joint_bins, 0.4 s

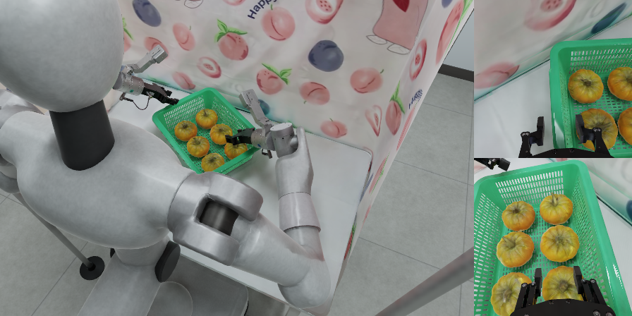R joints 17 32 -29 -97 18 40 41, 451 -44 115, 34 72 -60, 86 -50 -12, 43. L joints -8 31 7 -105 -13 58 -31, 495 221 142, 62 -37 -70, -49 -87 2, 43. Camera -207 -351 960, 54 25 -80, 41 -91 0

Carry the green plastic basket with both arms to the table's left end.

50 82 150 69 122 130 30 157 128 132 131 127 117 129 137 159
